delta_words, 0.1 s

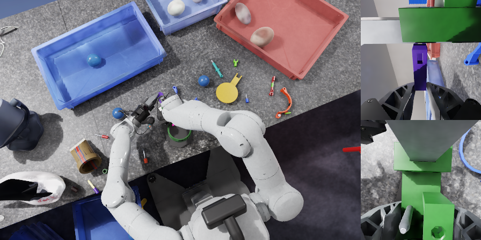R -35 1123 290, -8 99 13, 87 0 50, 44. L -114 1101 404, 63 0 78, -1 100 1, 14. Camera 1257, 0 97 24, 100 0 0

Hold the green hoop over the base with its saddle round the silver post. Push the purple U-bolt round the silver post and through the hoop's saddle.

R right 0 tipaway 0 close 44 L right 1 down 1 near 2 tipaway 0 close 14
